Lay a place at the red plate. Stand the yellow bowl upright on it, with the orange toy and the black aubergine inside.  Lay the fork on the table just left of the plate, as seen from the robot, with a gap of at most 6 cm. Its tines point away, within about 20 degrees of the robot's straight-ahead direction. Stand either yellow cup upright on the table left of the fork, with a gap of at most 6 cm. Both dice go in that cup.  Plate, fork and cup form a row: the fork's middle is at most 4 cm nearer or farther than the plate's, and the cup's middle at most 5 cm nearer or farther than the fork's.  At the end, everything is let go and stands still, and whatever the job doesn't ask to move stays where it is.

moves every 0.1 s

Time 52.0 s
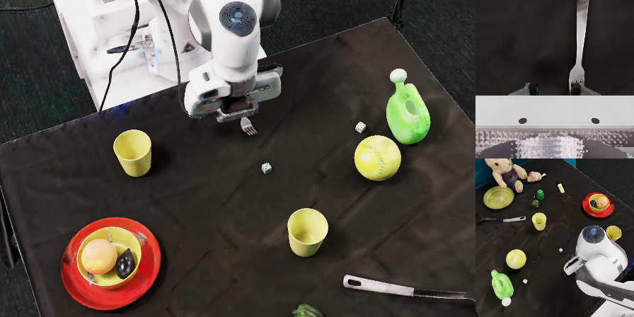C557 R498768453495600501406496467040e463649540

R509502529496500501500
R509502528496500501500
R506500524497501500500
R505499522497501500500
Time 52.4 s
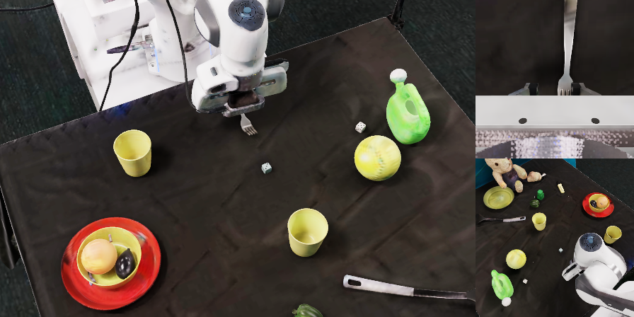C557 R501770458494600501406495465040e462649542

R503498520497501500500
R503499520496501500500
R504499520496501500500
R504499520496501500500
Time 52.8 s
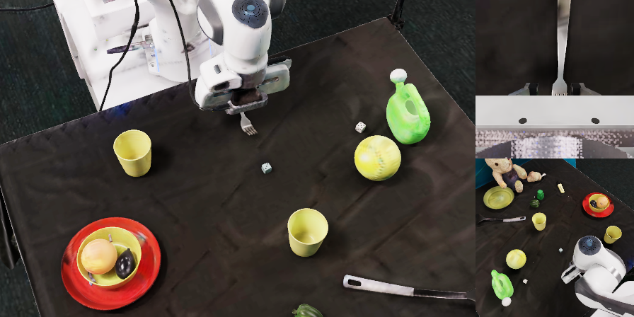C557 R503771460494600501406495465040e462649542

R503499520496501500500
R501498517497501500500
R499497515497502500500
R498497513497502500500
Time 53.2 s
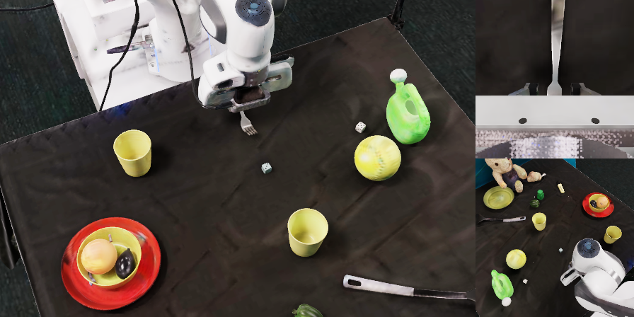C557 R504771461494600501407495465040e462649543

R497497513496502500500
R497497513496501500500
R497496513496501500500
R498496511496501500500
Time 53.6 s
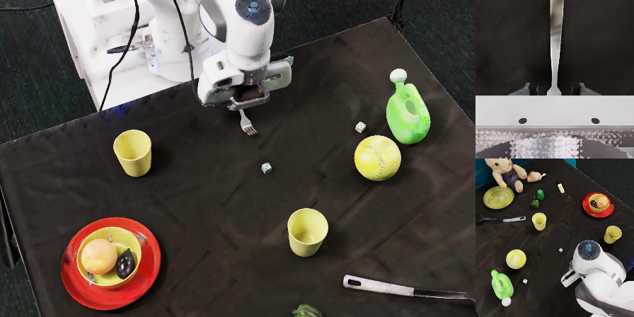C557 R504772463494600501406494466040e461649544

R499494507496501499500
R500493502497500499500
R500494498
R500496497
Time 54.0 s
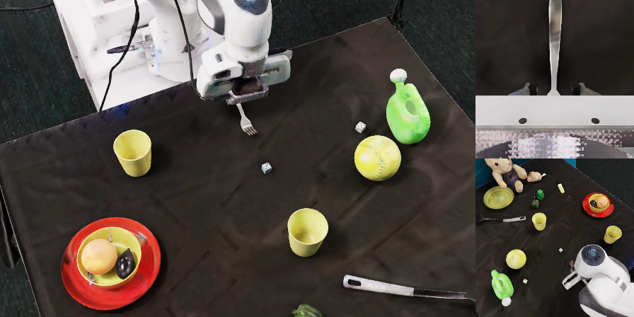C557 R503770465495600498406494466040e459651549

R501499497
R500501498
R500502498
R500502498
R500502498
R500502498
R500502498
R500502498
R500502498
R500502498
R500502498
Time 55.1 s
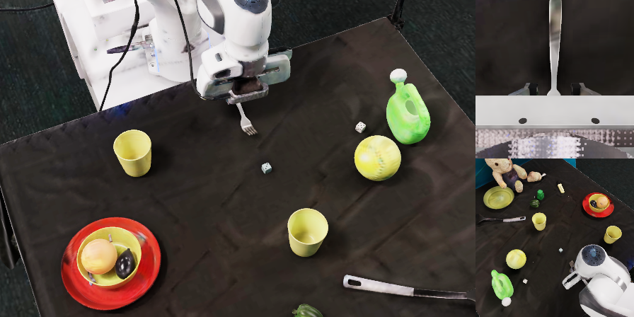C557 R503770465495600498406494466040e459651549

R500501497
R500500497
R500499498
hold
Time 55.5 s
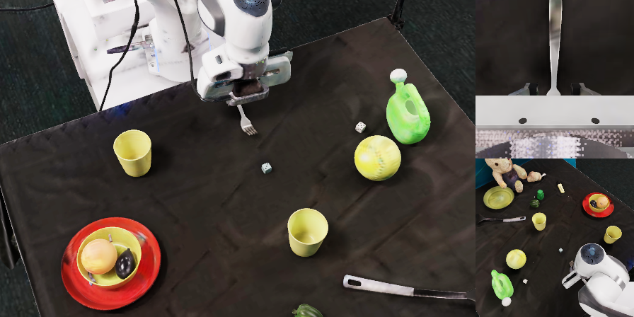C557 R504770464495600499406494466040e459650548

hold
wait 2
R499508500
R498517500
R497524500
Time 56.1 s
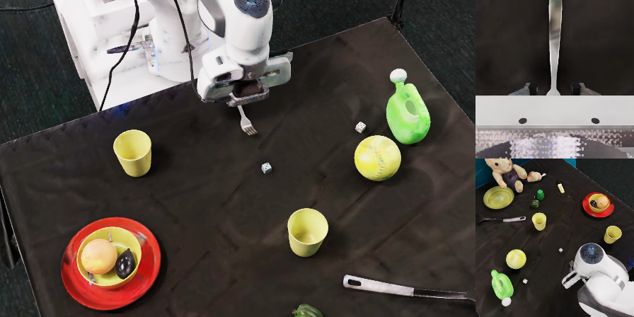C557 R504771464494600499406494466040e460650546

R497530500
R496528500
R496523500
R497516499
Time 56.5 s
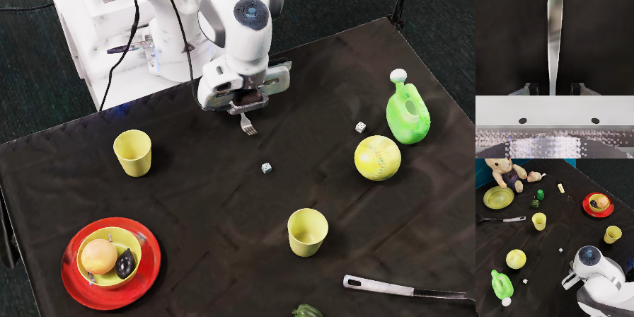C557 R504778465494600500406495465040e464649539

R497511499
R497507499
R498505499497501500500
R498504499497501500500
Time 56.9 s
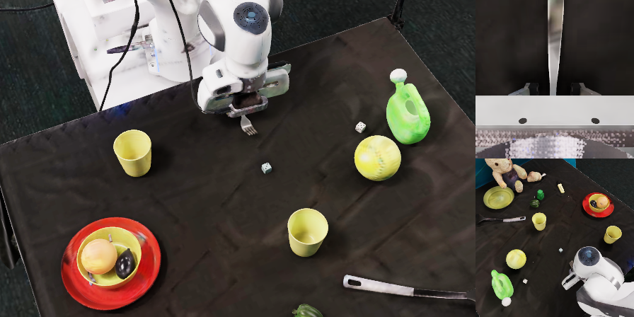C557 R503780464494600501406495465040e465648536

R498503500497501500500
R498503500497501500500
R498503500497501500500
R498503501498502500494
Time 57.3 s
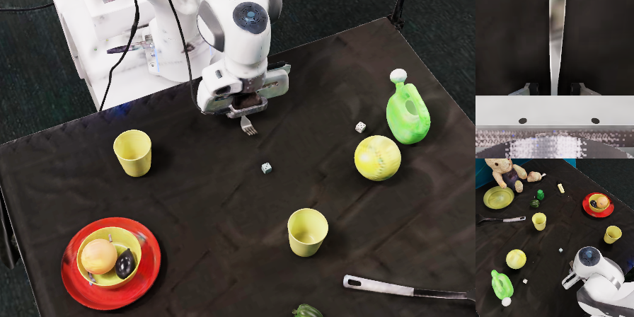C557 R503780464494600499406495465039e465648536

R499503502499501500494
R500502502499501500488
R500501501499500500488
R500500501500500500488
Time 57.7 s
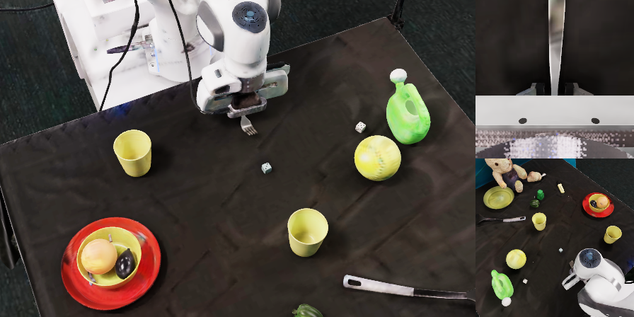C557 R503781464494600498406494466023e466648536

R500499500500500500488
R500499500500500500488
R500499500500500500490
R500499500500500500492
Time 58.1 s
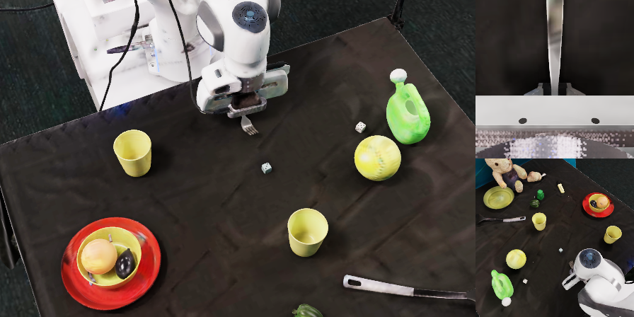C557 R503781464494600498406494466009e466648536

R500499500500500500494
R500499500500500500495
R500499500500500500495
R500492500500500500504
R501486500
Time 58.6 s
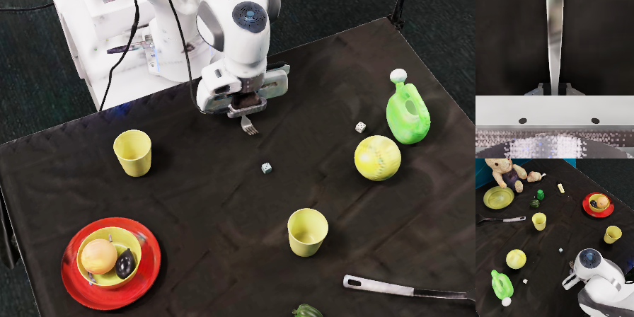C557 R503781464494600498406494466009e466648537

R501474500
R502461500
R503455501
R504452502
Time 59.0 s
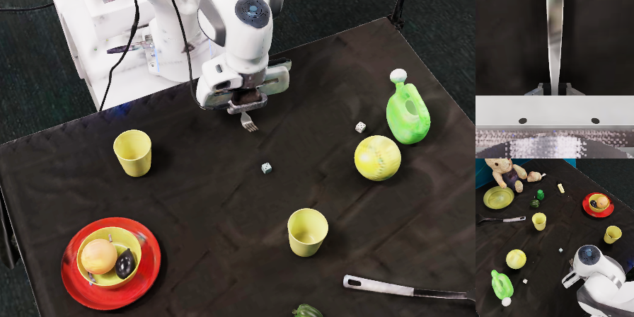C557 R503774463492600499406492467009e463649542

R504463505
R504475507
R504485507
R504492508502499497500
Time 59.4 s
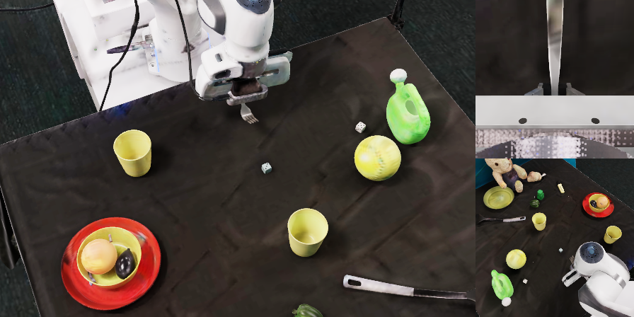C557 R503768463492600497406491467009e460651549

R504494508502499498500
R504494507502499497500
R503494504
R501495502
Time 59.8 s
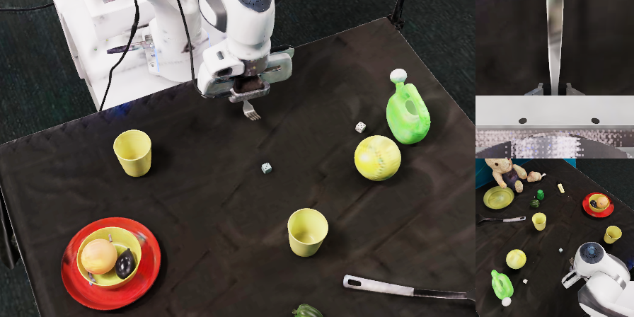C557 R504767464494600499406494466009e458651550

R499497501
hold
R499502501
R499503500
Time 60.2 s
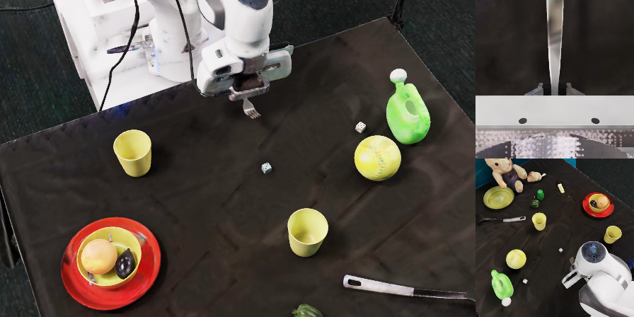C557 R504766465495600499406494466009e457651552

R500502500
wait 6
R497501489
R493502479499500501500
R489502466
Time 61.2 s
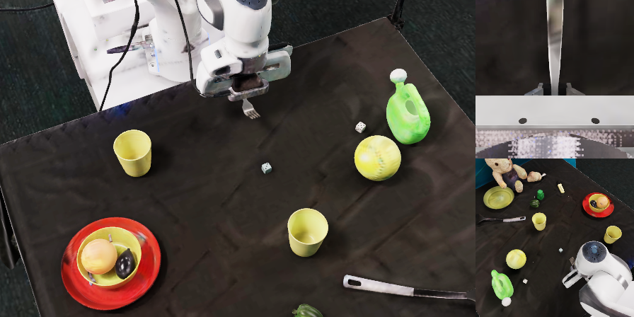C557 R503766464496600498406495466009e457651551

R484504455499499503500
R482506447500499504500
R481508443501499505500
R482511441501499506500
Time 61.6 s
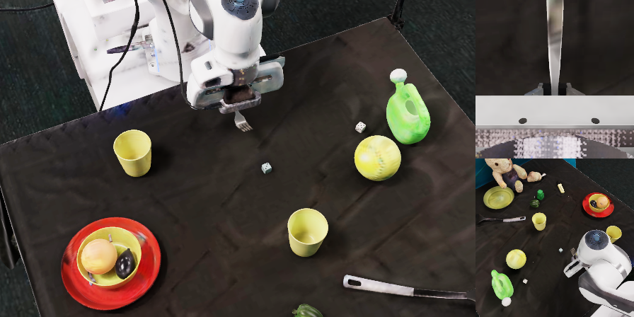C557 R499765453496600495406494466009e461650545

R482512441501498506500
R482512441501498506500
R481512442501498505500
R481512442501498505500
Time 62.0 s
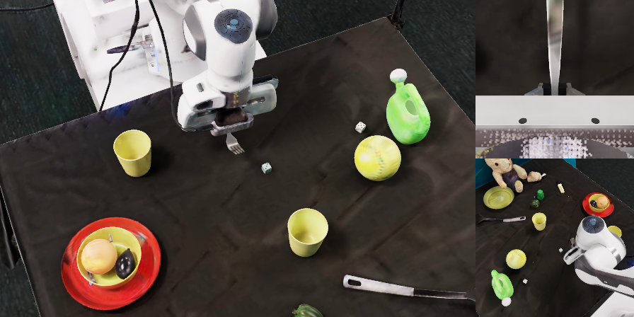C557 R494765439494600495407492465009e465648533

R480512442501498505500
R480512442501498506500
R480513442501497506500
R480513442501497506500
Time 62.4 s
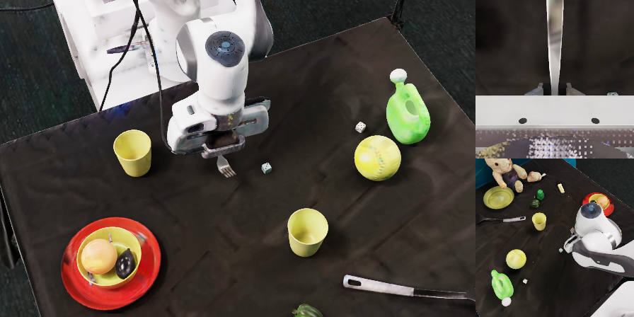C557 R490765426492600495407491464009e468649522

R480514443501497506500
R479514443501498506500
R478514443501498506500
R478515444501498506500
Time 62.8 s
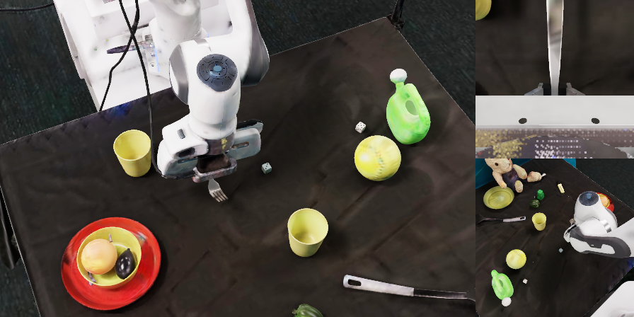C557 R485766412491599493408489463009e470650511

R477515444501498506500
R477515444502498506500
R477515445502498506500
R477516445502498506500
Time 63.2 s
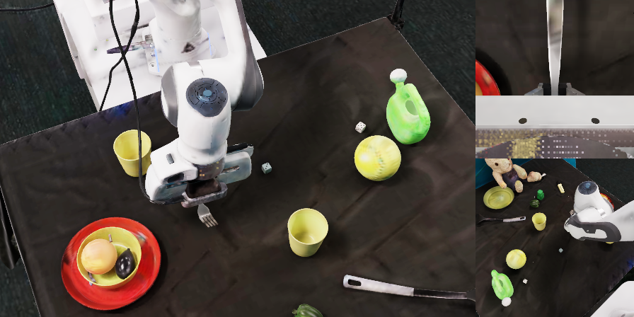C557 R481766399489599491408487463009e471653502

R479517448502498506500
R483518459503498506500
R485522465503498506500
R486524471503499505500
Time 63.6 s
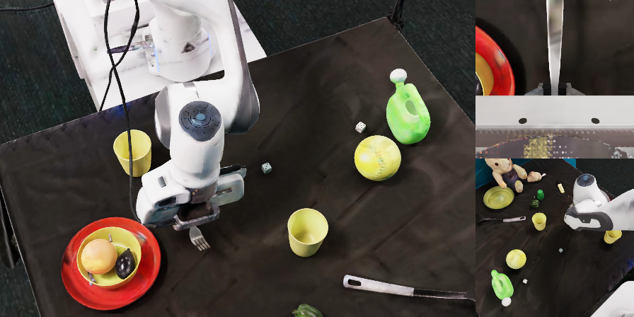C557 R477768388488599491409485462009e472657493

R486525474503499505500
R487523479503499505500
R489524484503499504500
R491524488503499504500
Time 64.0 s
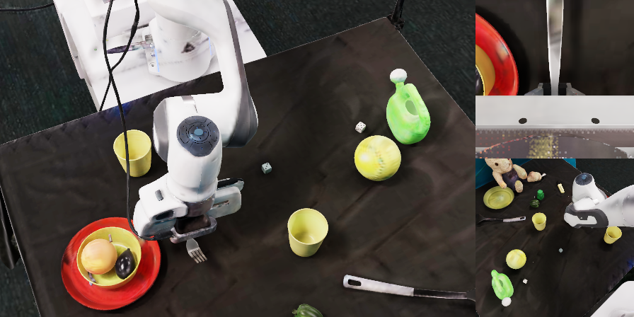C557 R476771384487599491409484462009e472660489

R492524491502499504500
R492523492502499504500
R492523492501499504500
R493523492501499503500
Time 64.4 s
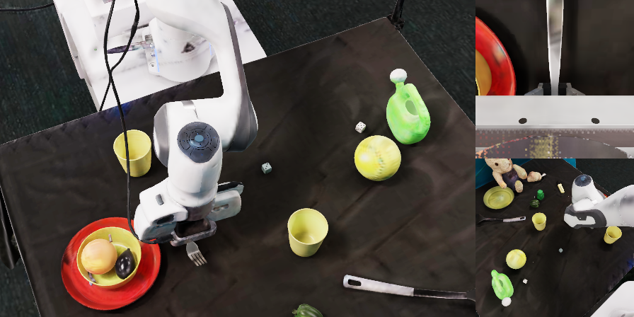C557 R476773384486599493409485461009e473661487

R493522491501499503500
R492521492501499503500
R492519491501499503500
R492517491500499503500
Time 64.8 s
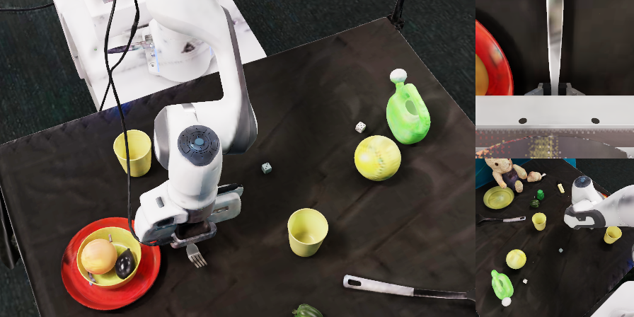C557 R476775384486599493409485461009e473661486

R493516491500499503500
R493515492500499503500
R493515492501499503514
R493515493501499504513
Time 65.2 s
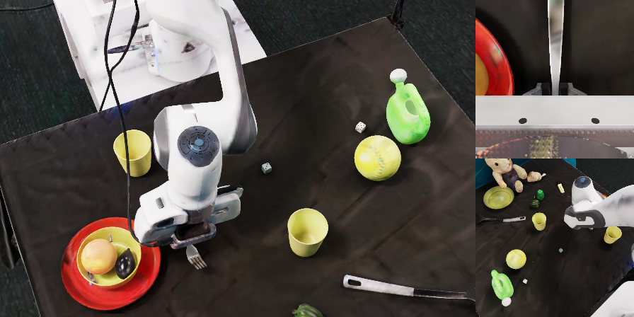C557 R475776384486599493409484461016e473662485

R493514493501499503508
R496511494
R498506496
R500501498
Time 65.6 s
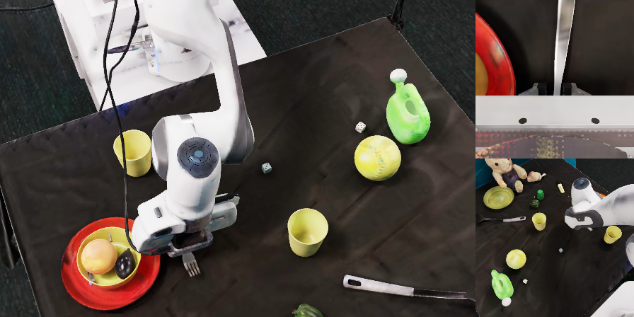C557 R474780382484598494410482459020e473664482

R502497500
R502496502
R502497503
R502498504
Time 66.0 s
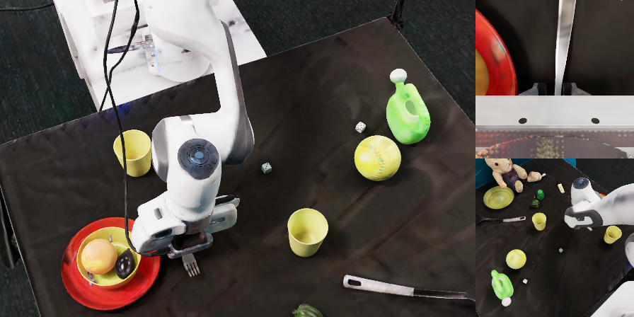C557 R474779381483598493410482460020e473664482

R502498504
R501498504
R500498504
R500498504
R499498504
R499498504
R499498504
R499498504
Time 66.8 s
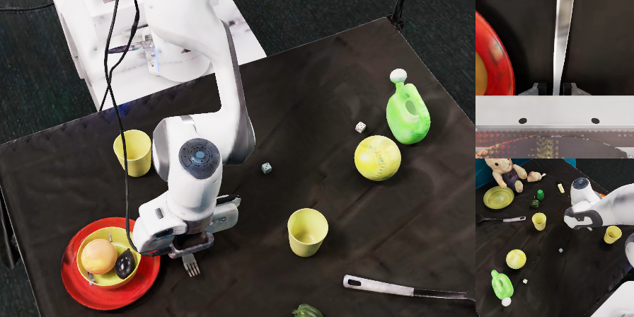C557 R474779382484598493410482460020e473664482

R500498503
R500498502
hold
hold
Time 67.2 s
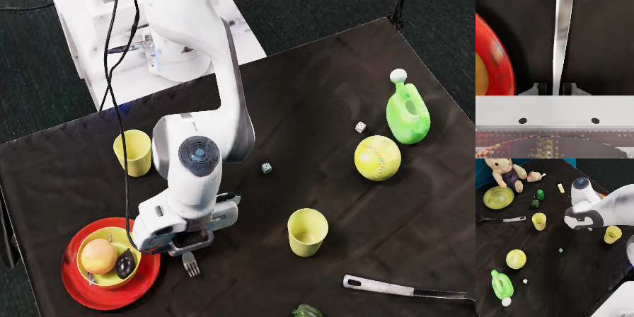C557 R474779382484598493410482460020e473664483

hold
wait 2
R502490500
R504479501
R517467502
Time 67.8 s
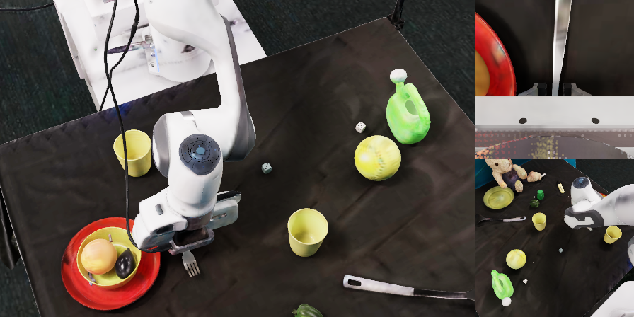C557 R475777383484598494410482460020e473663484

R530458502
R541460502500500499511
R547466501500500499511
R536479499500500500506
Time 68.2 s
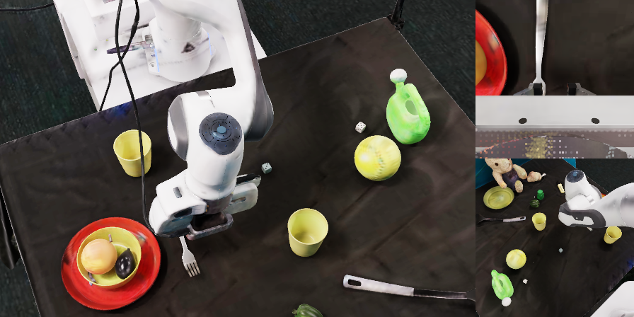C557 R485765385484599494410483460031e474659490

R536485497
R537488495
R529491494
R534488494500501499500
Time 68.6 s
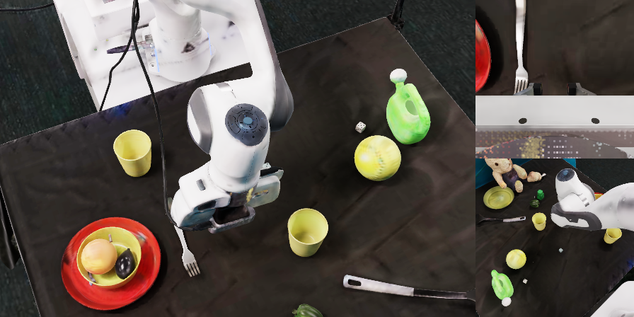C557 R494761386484599494410483460031e476658492

R538486494
R531489494
R536487495
R540486495500500498500
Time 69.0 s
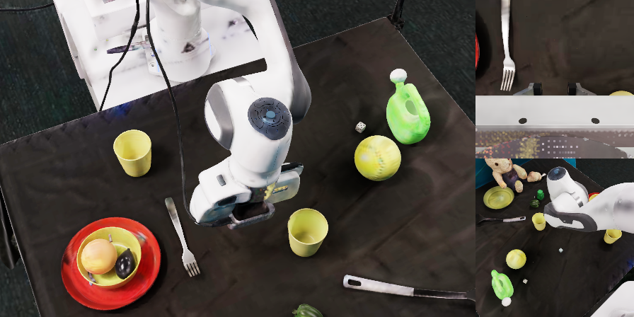C557 R503757386484599494410483460031e478658492

R532489495
R537488495
R541489496
R548492496
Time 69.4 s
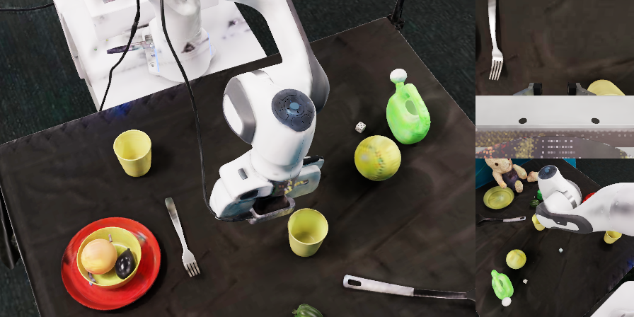C557 R512753386485599493410483460031e479658493

R553495496502501498500
R556500495502501498500
R554505492502501497500
R542509489502501497500
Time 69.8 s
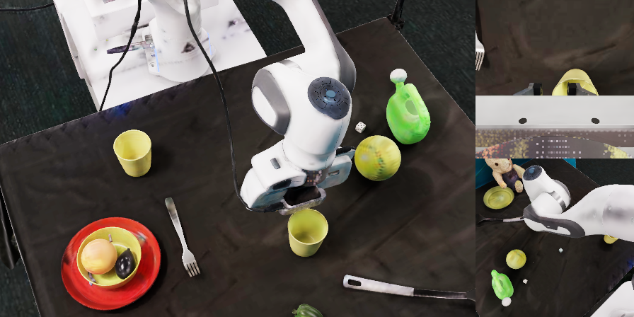C557 R525750388485599493410484460031e482659493

R538513488502501497500
R534514488502501498500
R533513489502501498500
R532512490502501498500
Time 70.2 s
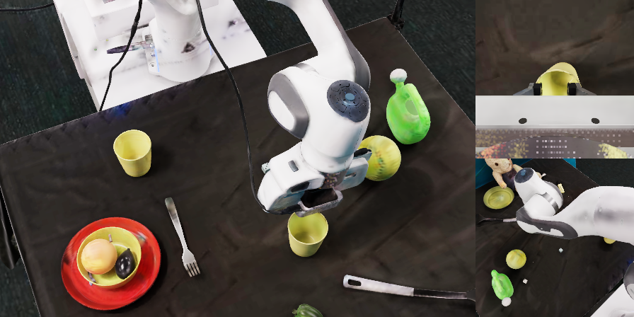C557 R532751388486599493410484460031e485661491

R527511490502500498500
R523511491502500498500
R521512491502501498500
R521513491502501498500
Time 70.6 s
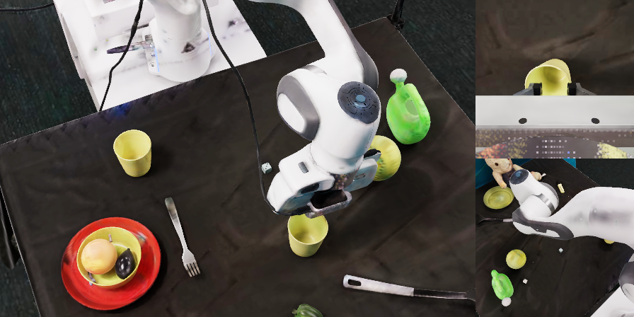C557 R536752388486599493410484460031e486662489

R521514491502501498500
R522514492502501498500
R522514492502501498500
R519512492
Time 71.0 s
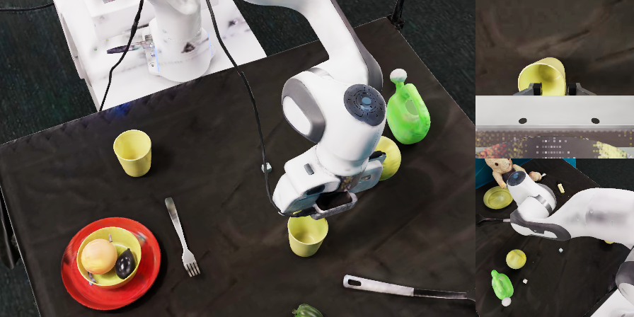C557 R538753388486599493410485460031e487663489

R516511492
R514510492
R513509492
R513509492
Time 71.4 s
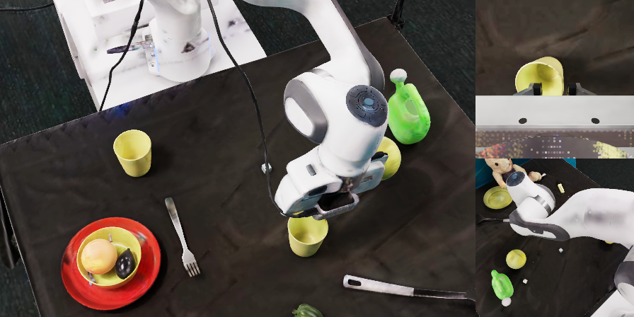C557 R539753388486599494410485460031e488664488

R513509492
R512509492
R509507494
R505503495
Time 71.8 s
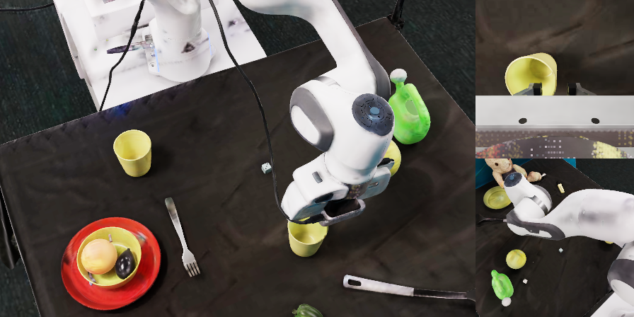C557 R542756386487599495409486460031e490666485

R500499497
R498496500
R497496502
R497497503
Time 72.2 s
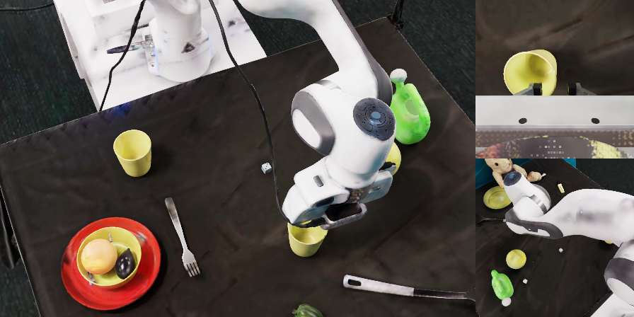C557 R543756385488599495409487461031e490667485

R498498504
R498498504
R498498504
R498498504
R497498503
R497498503
R497499503
R498500503
R499500502
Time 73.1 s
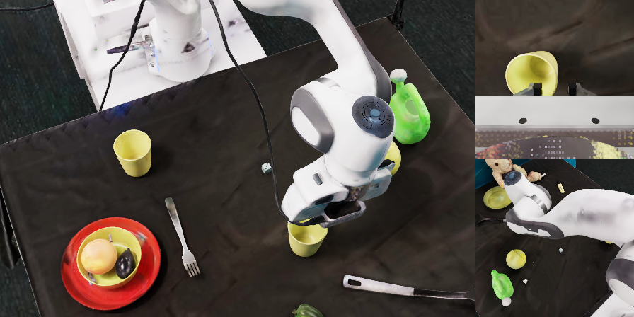C557 R542755386487599495409487460031e490666485

hold
hold
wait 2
R500509499
R499517498
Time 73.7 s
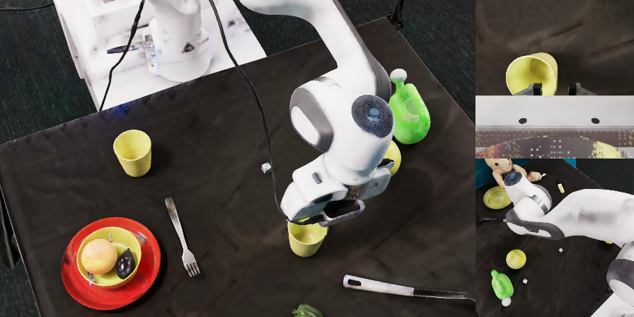C557 R542756386487599496409487460031e490666485

R498524497
R498529495
R499529494
R501528492
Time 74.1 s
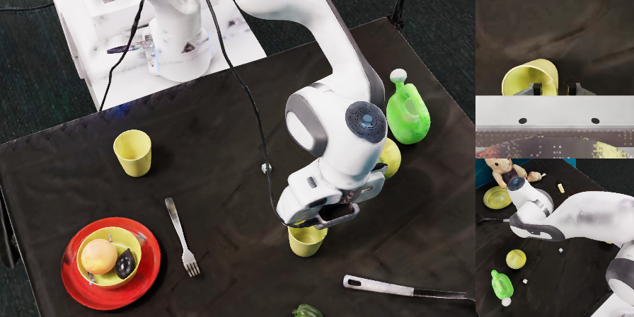C557 R540761387487599496409487460031e490666485

R502521492
R503515491
R503510491499500499494
R504507491499500499494
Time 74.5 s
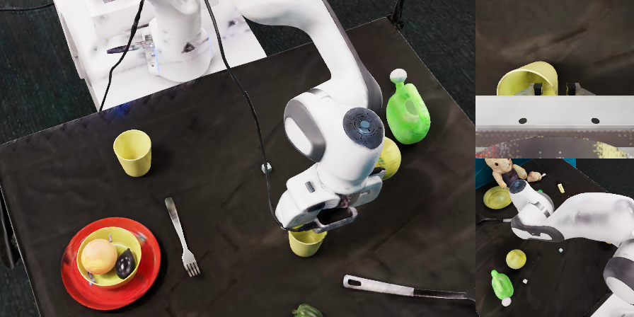C557 R540764387487599496409487460028e490667484

R504507492499500499488
R503507492499500499488
R503507492499500500488
R502506493499500500490
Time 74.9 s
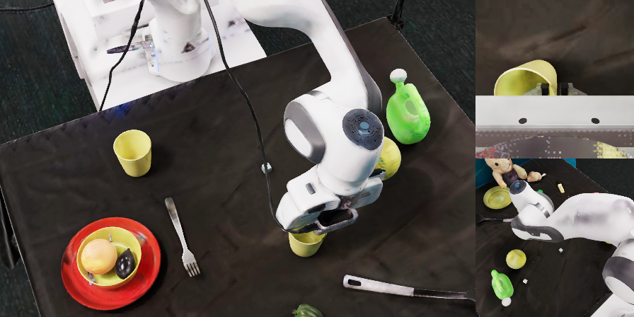C557 R541765387488599496409487460010e491667484

R502503494499500500492
R501500495499500500495
R500499496500500500495
R500499498
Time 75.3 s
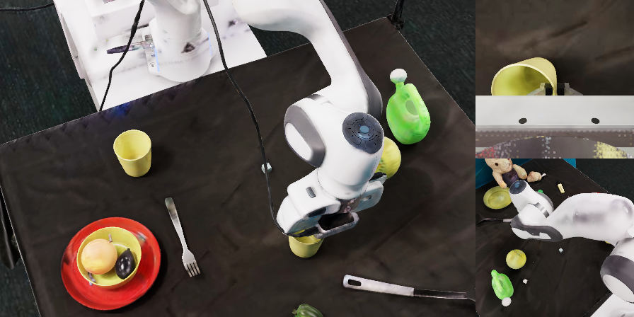C557 R541766385489599495409487460004e491668483

hold
R500493501500499501504
R500486502
R500475502
